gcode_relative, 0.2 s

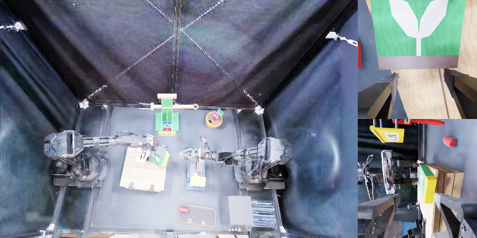R 64 -47 147, 11 98 -18, 0 -18 -98, 55. L 74 136 115, -3 -9 -100, -97 26 1, 45. Camera -228 18 1229, 42 -4 -91, 1 -100 5

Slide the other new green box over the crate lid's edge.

T1 G91 G1 X5.1 Y4.3 Z-16.9 A0.2 B0.1 C2.8 S56.2
T2 G91 G1 X-11.4 Y-16.1 Z0.3 A0.1 B-0.2 C8.3 S46.3
